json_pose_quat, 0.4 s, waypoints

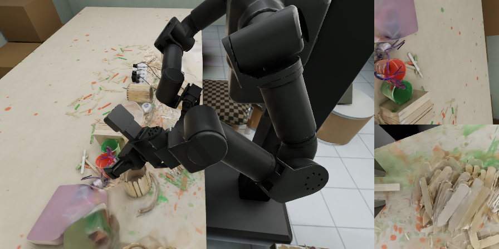R 162 66 36, 0 1 -100, 97 -24 0, 29. L 349 319 222, 77 -23 -59, -27 -96 2, 107. Camera 115 634 703, 7 -69 -72, -99 -11 0
{"right": {"position": [0.162, 0.066, 0.036], "rotation": [0.002, -0.786, -0.618, -0.003], "gripper": 0.029}, "left": {"position": [0.349, 0.319, 0.222], "rotation": [0.073, 0.885, -0.118, 0.445], "gripper": 0.107}}

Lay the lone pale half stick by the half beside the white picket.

{"right": {"position": [0.158, 0.066, 0.012], "rotation": [0.002, -0.787, -0.617, 0.001], "gripper": 0.026}}
